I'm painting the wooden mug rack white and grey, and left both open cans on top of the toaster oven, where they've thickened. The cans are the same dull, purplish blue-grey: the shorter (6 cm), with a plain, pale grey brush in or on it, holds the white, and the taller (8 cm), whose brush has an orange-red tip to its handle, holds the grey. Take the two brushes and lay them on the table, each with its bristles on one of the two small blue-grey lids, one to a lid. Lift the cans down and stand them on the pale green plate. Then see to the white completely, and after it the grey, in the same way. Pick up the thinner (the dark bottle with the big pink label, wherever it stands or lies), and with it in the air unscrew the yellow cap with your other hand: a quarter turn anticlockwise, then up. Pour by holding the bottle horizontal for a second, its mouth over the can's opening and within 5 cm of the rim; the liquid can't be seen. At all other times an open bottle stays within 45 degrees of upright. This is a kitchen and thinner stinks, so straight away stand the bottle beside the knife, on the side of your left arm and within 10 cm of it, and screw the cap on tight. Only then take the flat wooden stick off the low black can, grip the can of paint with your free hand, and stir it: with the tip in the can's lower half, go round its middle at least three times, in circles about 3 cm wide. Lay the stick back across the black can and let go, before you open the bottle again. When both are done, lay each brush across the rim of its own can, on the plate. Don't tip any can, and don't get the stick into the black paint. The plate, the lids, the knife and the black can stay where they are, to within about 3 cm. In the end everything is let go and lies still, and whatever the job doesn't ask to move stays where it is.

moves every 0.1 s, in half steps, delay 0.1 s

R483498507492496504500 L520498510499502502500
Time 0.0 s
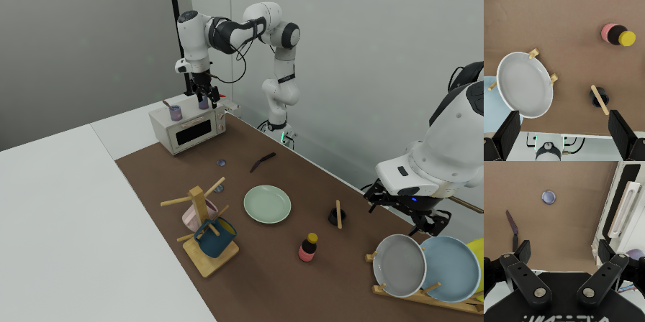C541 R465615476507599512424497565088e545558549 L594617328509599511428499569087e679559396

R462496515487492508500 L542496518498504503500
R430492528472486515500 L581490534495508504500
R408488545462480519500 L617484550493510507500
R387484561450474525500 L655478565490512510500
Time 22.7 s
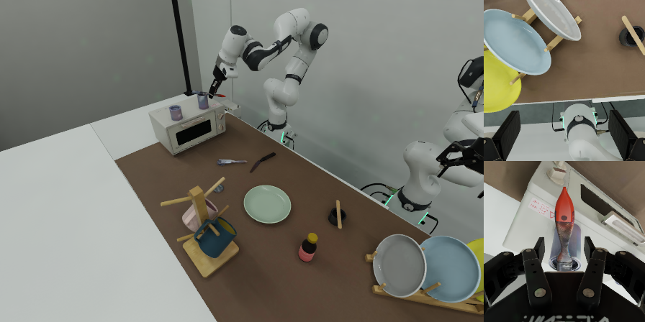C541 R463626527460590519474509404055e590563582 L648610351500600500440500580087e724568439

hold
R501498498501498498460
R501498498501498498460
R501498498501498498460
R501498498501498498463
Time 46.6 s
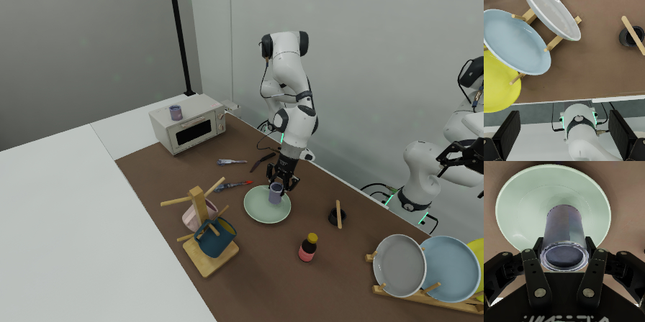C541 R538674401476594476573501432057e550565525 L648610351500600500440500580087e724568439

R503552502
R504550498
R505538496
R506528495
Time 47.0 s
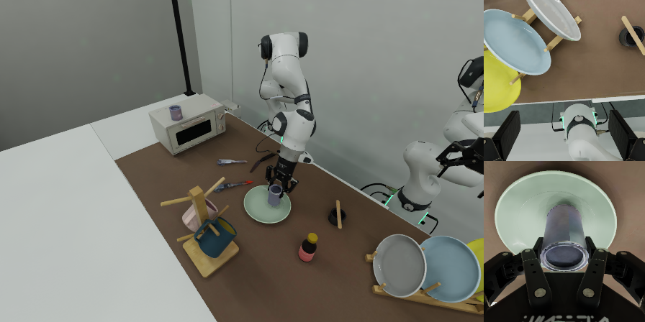C541 R537678402477594477574502433057e550566524 L648610351500600500440500580087e724568439

R506520495
R505516496
R505516496
R505516496
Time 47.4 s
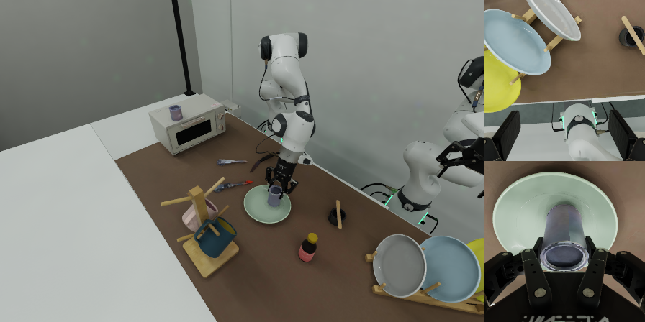C541 R537679402477594477574502433057e549566523 L648610351500600500440500580087e724568439

R505516496
R505514496
R502508497
hold
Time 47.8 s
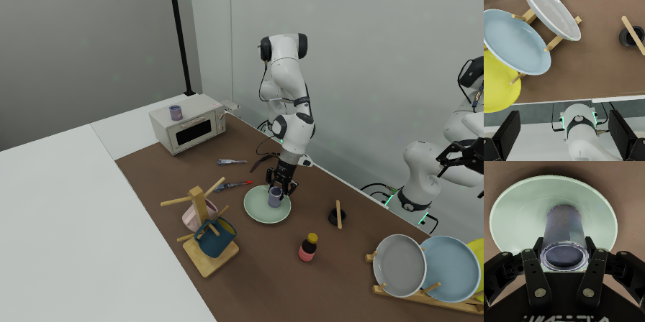C541 R538681402477595477573501431057e549567523 L648610351500600500440500580087e724568439

hold
hold
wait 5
R500500497500500500529
R500500497500500500529
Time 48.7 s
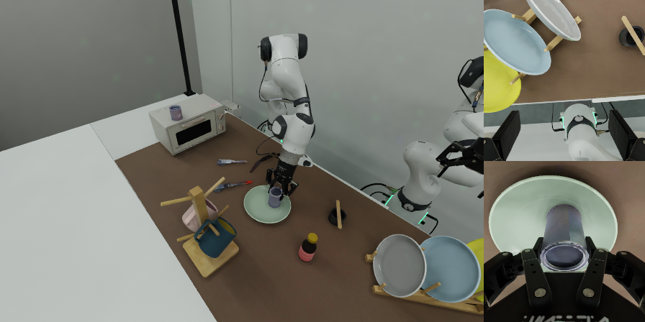C541 R538681401477595477573501431057e549567522 L648610351500600500440500580087e724568439

R501500498500500500529
R501500498500500500521
R502502501502500501509
R500504503
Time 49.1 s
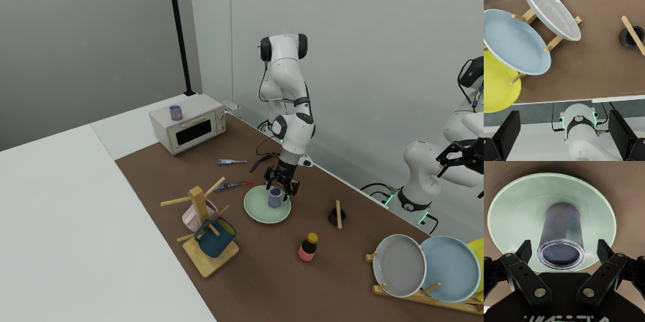C541 R538681401477594477573501431085e549567522 L648610351500600500440500580087e724568439

R500504503
R498502503
hold
hold
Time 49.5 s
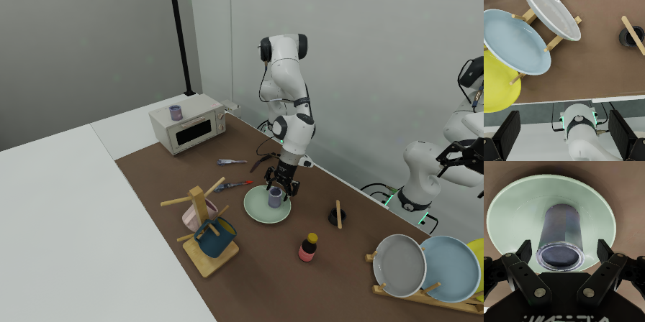C541 R538682401477595477573501431085e549567522 L648610351500600500440500580087e724568439

hold
hold
hold
hold
R505480506
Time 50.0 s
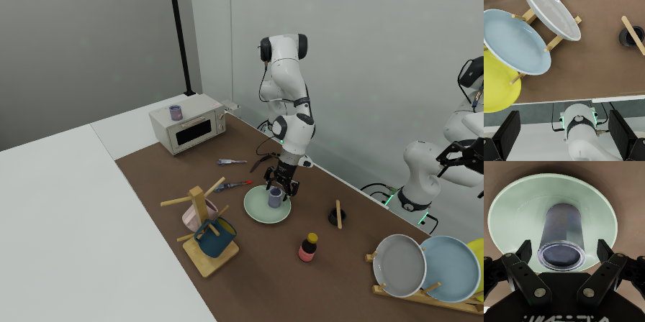C541 R538681401477595477573501431085e549567522 L648610351500600500440500580087e724568439

R512460511
R508426523500504497500
R504394540500508497500
R474366563499520494500
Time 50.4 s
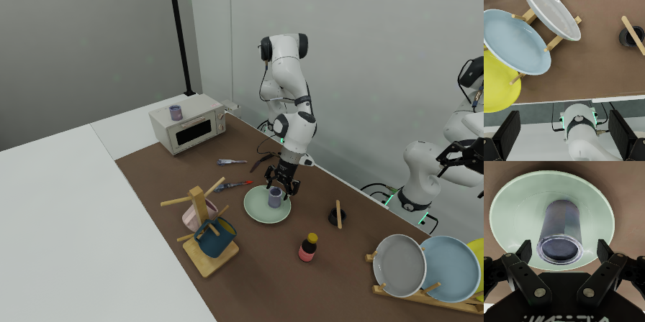C541 R538678401476594477571501430085e550566524 L648610351500600500440500580087e724568439

R446352582500528493500
R420350598500534490500
R408358607498536489500
R403368610498538489500
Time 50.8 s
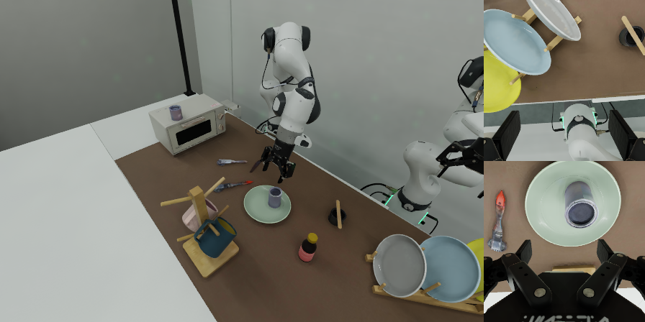C541 R530657408475595481559499419085e554560535 L648610351500600500440500580087e724568439

R404378613498540489500
R404386613498542486500
R404390609496544485500
R401394606496548485500
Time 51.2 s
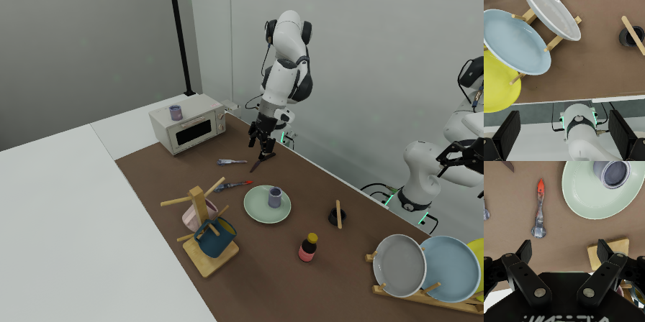C541 R513638422475596486538497408085e557557548 L648610351500600500440500580087e724568439

R400398605496550485500
R398408604494554484500
R396416603493556483500
R392426605493558483500
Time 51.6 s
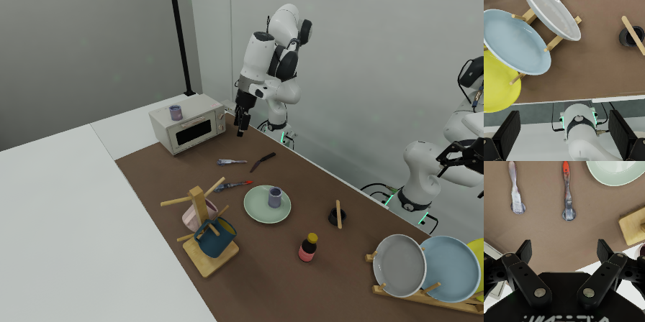C541 R495622438476597492512495401085e559556554 L648610351500600500440500580087e724568439

R390434605493560483500
R387446606491560481500
R385456605491560481500
R383472603491562481500
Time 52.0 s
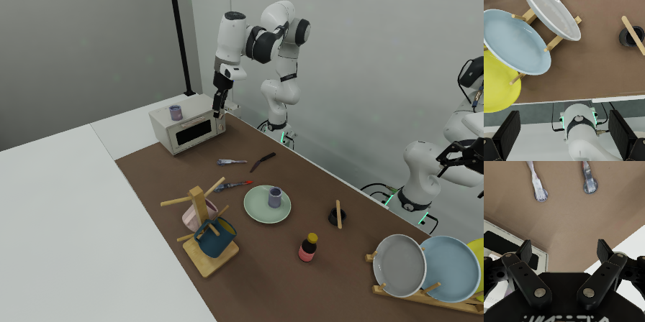C541 R475612455480598498480494402085e557555556 L648610351500600500440500580087e724568439

R380484598491562481500
R376502593491564481500
R372516588491564481500
R370532584490562480500
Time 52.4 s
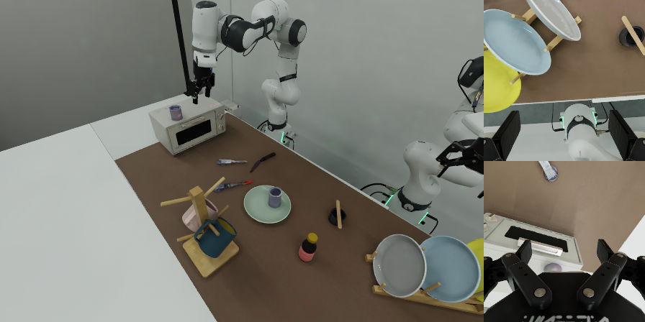C541 R456609474485599502448494415085e552556556 L648610351500600500440500580087e724568439

R370542584490562480500
R373554581490560483500
R375560580490558483500
R390560566491552486500
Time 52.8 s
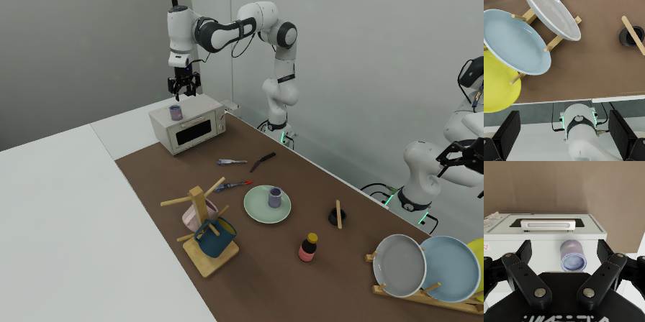C541 R436615490493600504423497436085e543558552 L648610351500600500440500580087e724568439

R404558554489544487500
R428546535490534490500
R446534520489526492500
R468516504489516495500
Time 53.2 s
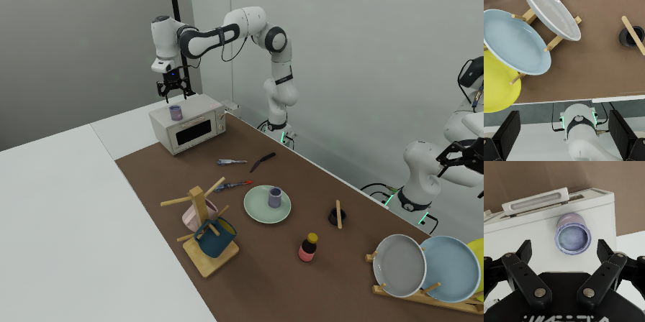C541 R422624502498600504411501455085e533561549 L648610351500600500440500580087e724568439

R483504493491508496500
R494498488490504497500
R501496486490502497500
R502496487491500496500
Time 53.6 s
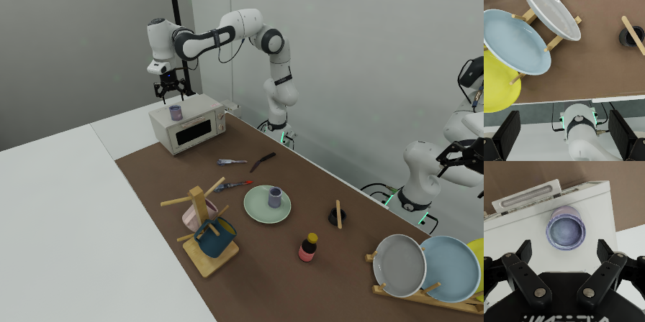C541 R418626503499600504408501460085e530562548 L648610351500600500440500580087e724568439

R502498487491500496500
R500498493492500497500
R498500496
hold
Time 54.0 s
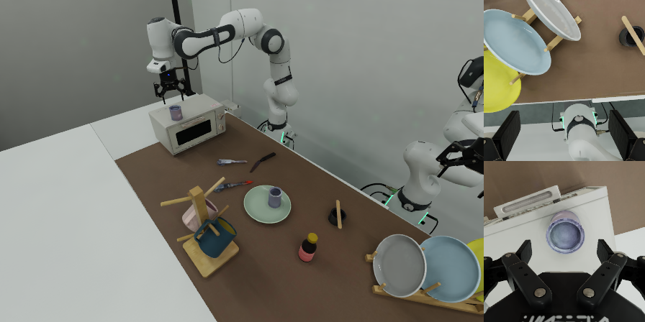C541 R419625501500600501408501461085e530562548 L648610351500600500440500580087e724568439

hold
hold
hold
hold
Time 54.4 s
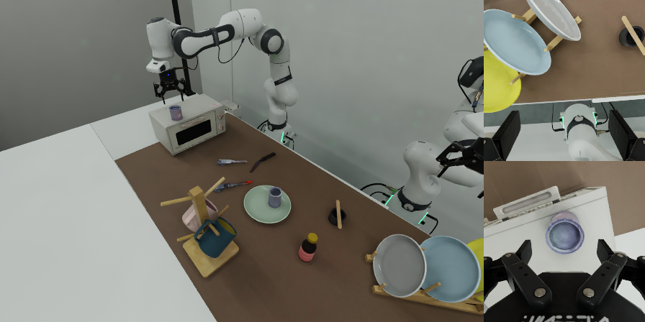C541 R419625501501600500408501461085e529562548 L648610351500600500440500580087e724568439

hold
hold
hold
hold
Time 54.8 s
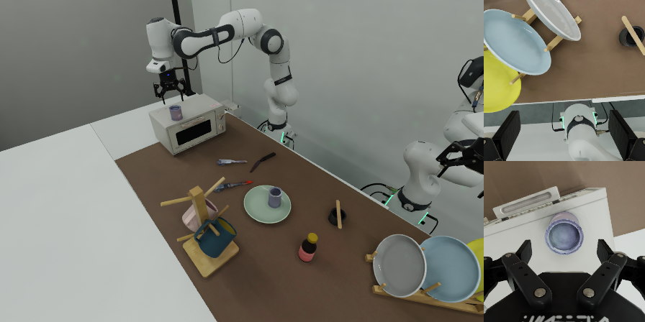C541 R418625501501600500408501460085e529563548 L648610351500600500440500580087e724568439

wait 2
R502520501
R502540501
R502560501
R499576502
R502570501
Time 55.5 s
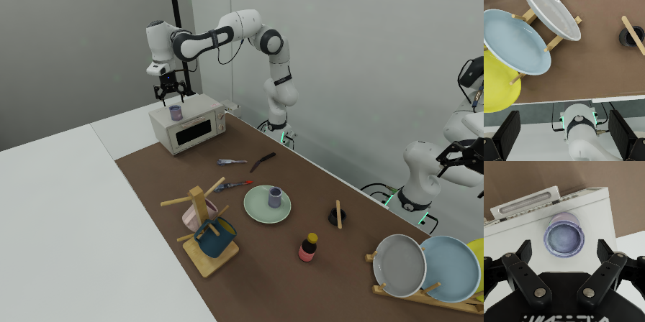C541 R418629501502600501408502460085e529563547 L648610351500600500440500580087e724568439

R503558502
R506536502
R506520502
R506510502
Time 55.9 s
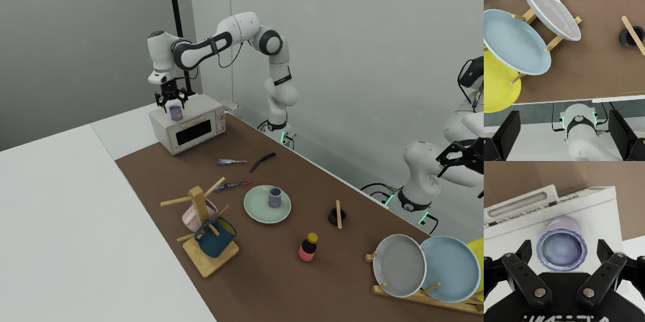C541 R418637501502600501408502460085e528563547 L648610351500600500440500580087e724568439

R504506501
R504506501
R508506503
R510502503
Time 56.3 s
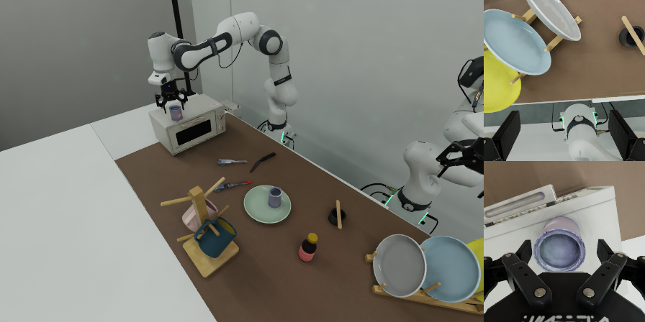C541 R417638501501600501408501460085e528563547 L648610351500600500440500580087e724568439

R510498503
R509494501
R506494502
R502496501
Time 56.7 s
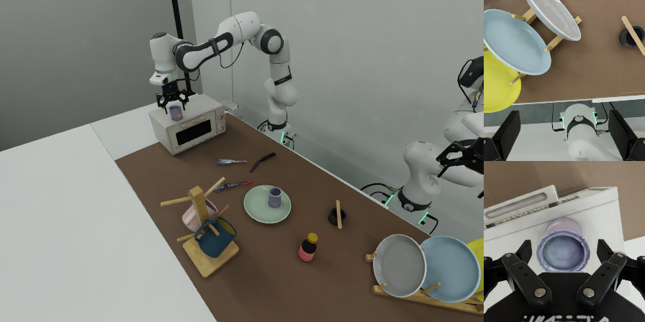C541 R418638501501600500408501460085e529563548 L648610351500600500440500580087e724568439

hold
R497502500
R496504499
R496502499
R496502499
R496502499
R496502499
R496502499
R496502499
R496502499500500500460
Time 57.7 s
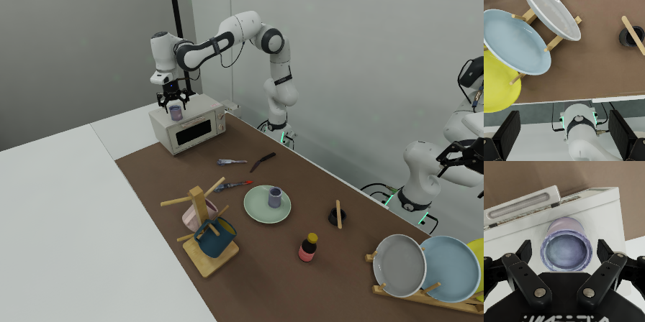C541 R419638502501600500408500460085e530562548 L648610351500600500440500580087e724568439

R496502499500500500460
R496502499500500500460
R496502499500500500460
R497502500500500500460
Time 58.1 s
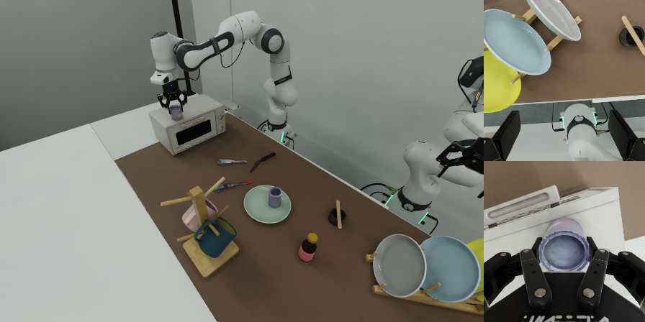C541 R419638501500600500408500460059e530562548 L648610351500600500440500580087e724568439

R497502500500500500460
R497502500500500500460
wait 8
R497482500
R498462499
R516444482500494500490
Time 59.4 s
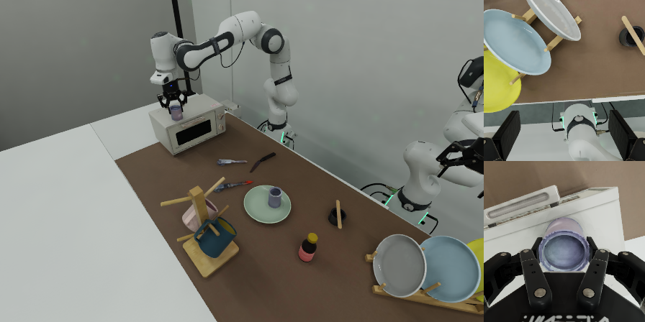C541 R419638502500600500408500460059e530562548 L648610351500600500440500580087e724568439

R537428463501488498490
R576442429501480498490
R607460402501474498490
R634482387501468498490
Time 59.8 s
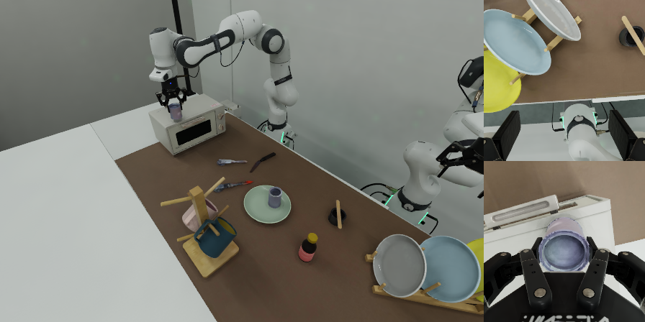C541 R421633495500600499411499454059e530562547 L648610351500600500440500580087e724568439

R648496387503466500490
R653506398503466500490
R648510404503466502490
R643514411502468504490
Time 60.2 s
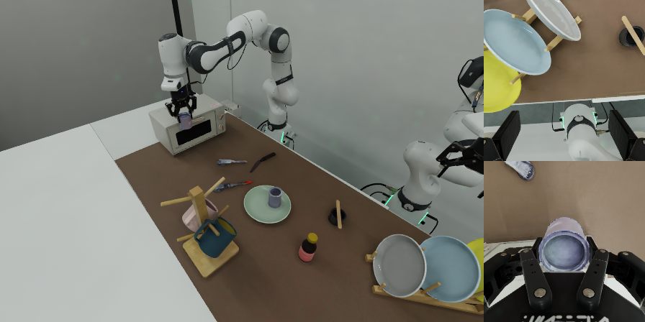C541 R438635475503600499420501440059e535561545 L648610351500600500440500580087e724568439

R639518413504466505490
R636522413503466507490
R634524414503466507490
R629528413503466507490
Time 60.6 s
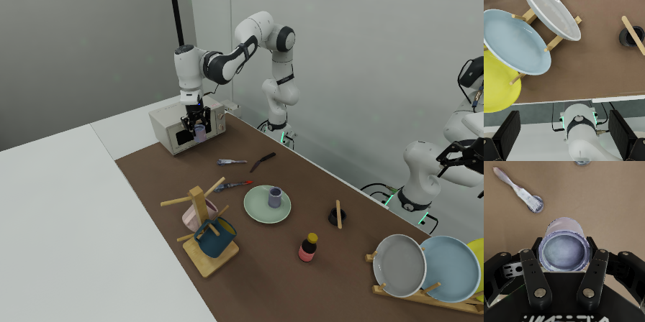C541 R457641457504600499432502427059e539560543 L648610351500600500440500580087e724568439

R625530415503466507490
R622534413503466507490
R616540411504466508490
R614548407504466508490
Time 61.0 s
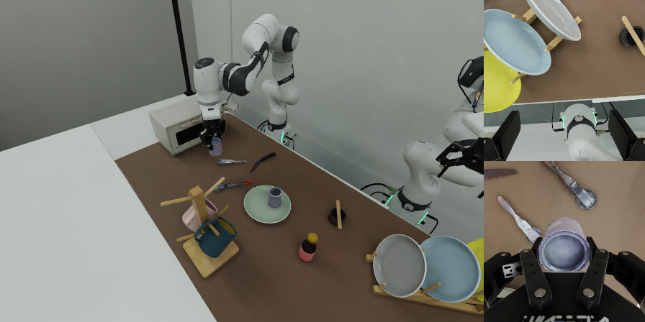C541 R476648441504600499445501417059e542561539 L648610351500600500440500580087e724568439

R611552405503466507490
R607556402503468507490
R606554401503468507490
R603554399503468507490
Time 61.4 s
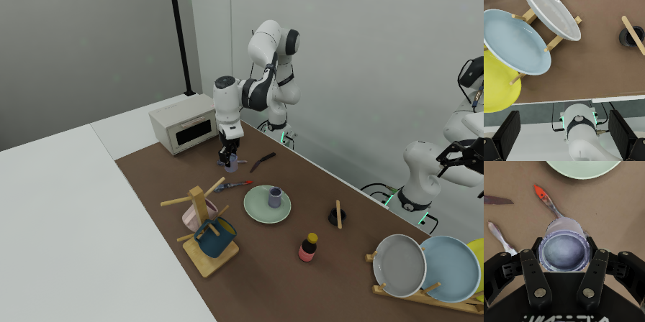C541 R493658426504600499460501408059e542564532 L648610351500600500440500580087e724568439

R602552393503468507490
R597552393501470508490
R593550392500470507490
R579544404500474507490
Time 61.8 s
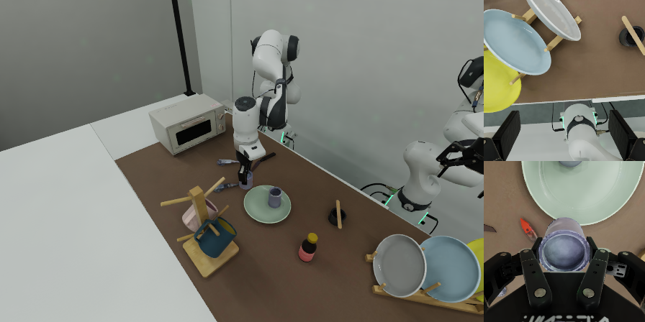C541 R509669411503600500476501403059e540569523 L648610351500600500440500580087e724568439

R569536414501478506490
R551520433501484506490
R539508446500488507490
R520494465500492507490
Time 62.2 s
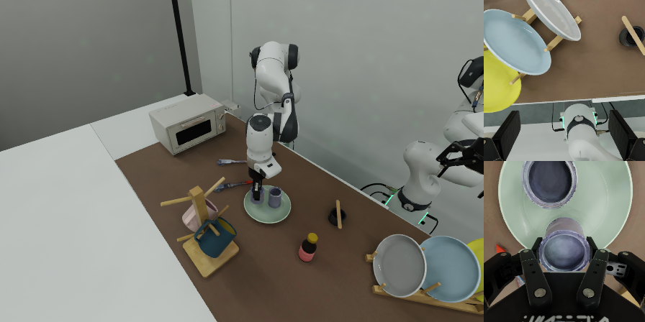C541 R520678400504600501486501401059e539576513 L648610351500600500440500580087e724568439

R511482478500496507490
R505476489500498507490
R505472494500498507490
R505474496500498507490
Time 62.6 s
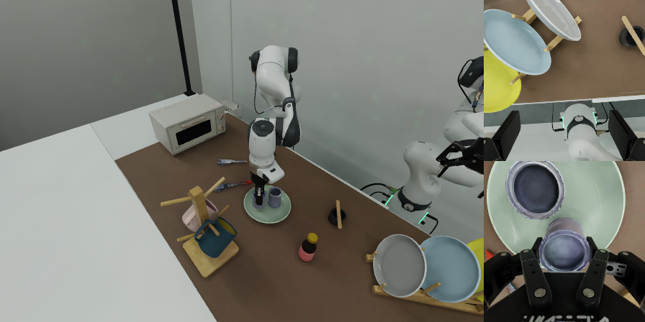C541 R521680397504600500488501401059e539578511 L648610351500600500440500580087e724568439

R505474496500498507490
R506478499
R505482504
R504488508
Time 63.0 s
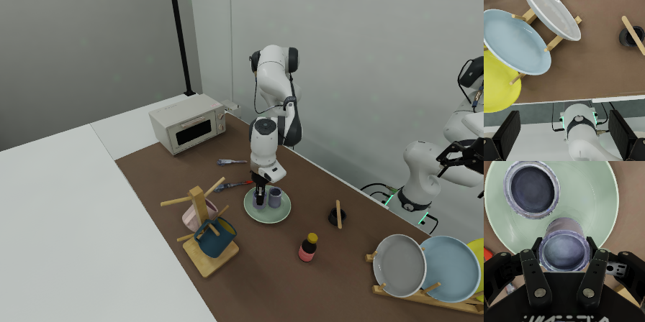C541 R521678395501600499490499400059e539578511 L648610351500600500440500580087e724568439

R502490511
R500494510
R500496507
R500500507
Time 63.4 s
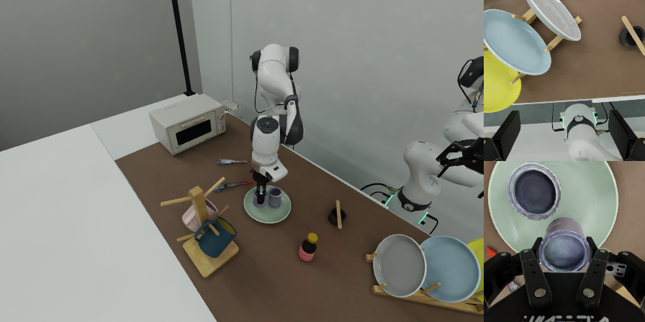C541 R522677396501600500489500401059e540577511 L648610351500600500440500580087e724568439

R501502506
R499504504
R499504504
R499504504
R499504504
hold
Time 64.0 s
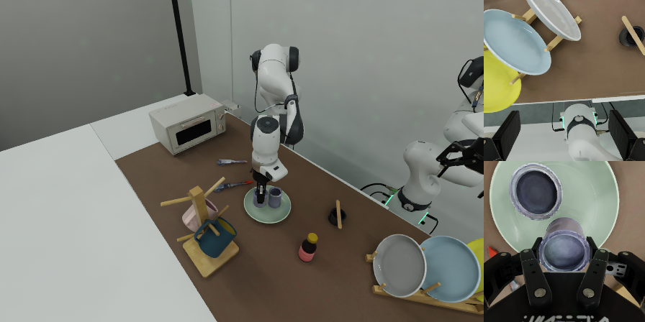C541 R522677396501600500489500401059e540577511 L648610351500600500440500580087e724568439

hold
hold
hold
hold
hold
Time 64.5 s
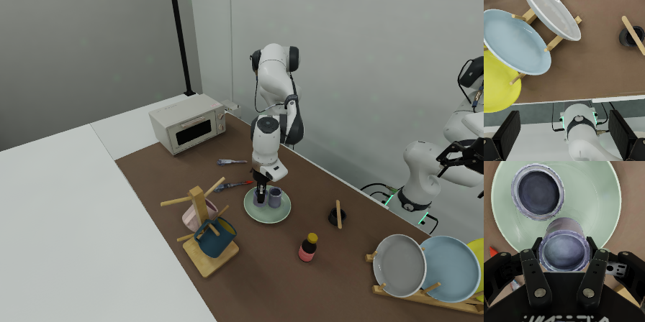C541 R522677397500600501489501401059e540577511 L648610351500600500440500580087e724568439

hold
hold
hold
hold
hold
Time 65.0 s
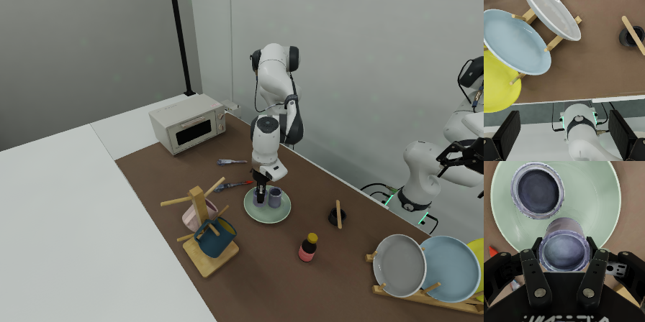C541 R522677397500600500489500401059e540577511 L648610351500600500440500580087e724568439

hold
R501516498
R503532500
R503544500
R503550500
R501546496
